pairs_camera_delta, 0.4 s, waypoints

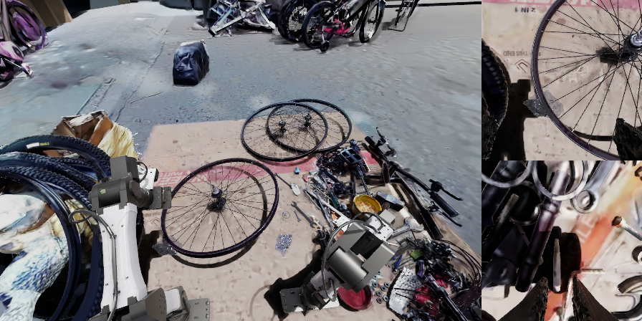R 444 343 820, 2 53 85, 79 -53 31, 22. L -288 136 669, -3 26 97, 99 -10 5, 94. Camera 894, -2 -69 -72

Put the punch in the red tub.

R: position x=+2 y=+28 z=+19 rotation rx=-3.4 ry=-3.2 rz=+3.1 grip=-6
